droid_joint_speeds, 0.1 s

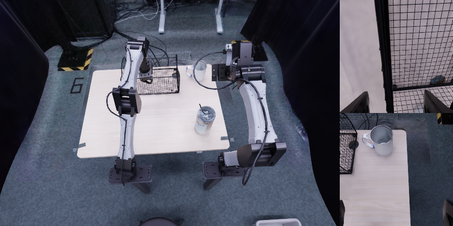R joints 0 76 89 -59 0 0, 348 -227 327, 70 0 -72, 1 -100 0, 97. L joints -10 142 152 -92 7 -101, 479 122 153, 10 -15 -98, 99 1 10, 53. Camera -196 25 949, 49 0 -87, -5 -100 -2

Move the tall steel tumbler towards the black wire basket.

[0.00, 0.00, 0.00, 0.00, 0.00, 0.00, 0.00, 0.00, -0.47, -0.63, 0.34, 0.01, 0.00, 0.45]
